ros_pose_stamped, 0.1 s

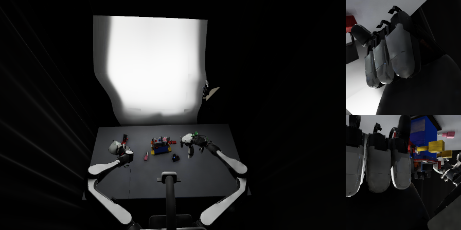R 476 -148 89, -41 43 -81, -87 -45 20, 90, tips 24 135 75, 29 18 84, 25 75 10, 40 75 -2, 55 74 -17. L 525 344 42, 76 -30 -58, 37 93 -1, 40, tips 34 -106 71, 35 -41 73, 16 -73 11, 30 -72 -4, 44 -72 -18. Camera -43 -9 1192, 62 -3 -79, -2 -100 3
right_pose: {position: {x: 0.4757, y: -0.1476, z: 0.0893}, orientation: {x: -0.796, y: 0.519, z: 0.304, w: 0.070}}
right_gripper: {position: 0.0898}
right_thumb: {thumb_x: 0.0242, thumb_y: 0.1354, thumb_z: 0.0749}
right_index: {index_x: 0.0295, index_y: 0.0176, index_z: 0.0843}
right_middle: {middle_x: 0.0249, middle_y: 0.0749, middle_z: 0.0099}
right_ring: {ring_x: 0.0400, ring_y: 0.0747, ring_z: -0.0017}
right_little: {little_x: 0.0551, little_y: 0.0742, little_z: -0.0173}
left_pose: {position: {x: 0.5245, y: 0.3441, z: 0.0423}, orientation: {x: 0.165, y: 0.873, z: -0.088, w: 0.451}}
left_gripper: {position: 0.0396}
left_thumb: {thumb_x: 0.0336, thumb_y: -0.1064, thumb_z: 0.0712}
left_index: {index_x: 0.0345, index_y: -0.0408, index_z: 0.0732}
left_middle: {middle_x: 0.0162, middle_y: -0.0728, middle_z: 0.0109}
left_ring: {ring_x: 0.0304, ring_y: -0.0724, ring_z: -0.0037}
left_little: {little_x: 0.0438, little_y: -0.0718, little_z: -0.0178}

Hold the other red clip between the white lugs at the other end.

right_pose: {position: {x: 0.4758, y: -0.1476, z: 0.0894}, orientation: {x: -0.796, y: 0.519, z: 0.303, w: 0.070}}
right_gripper: {position: 0.0947}
right_thumb: {thumb_x: 0.0242, thumb_y: 0.1350, thumb_z: 0.0750}
right_index: {index_x: 0.0296, index_y: 0.0181, index_z: 0.0843}
right_middle: {middle_x: 0.0249, middle_y: 0.0749, middle_z: 0.0100}
left_pose: {position: {x: 0.5484, y: 0.3573, z: 0.0346}, orientation: {x: 0.162, y: 0.872, z: -0.088, w: 0.453}}
left_gripper: {position: 0.0380}
left_thumb: {thumb_x: 0.0337, thumb_y: -0.1055, thumb_z: 0.0710}
left_index: {index_x: 0.0345, index_y: -0.0412, index_z: 0.0731}
left_ring: {ring_x: 0.0304, ring_y: -0.0724, ring_z: -0.0036}
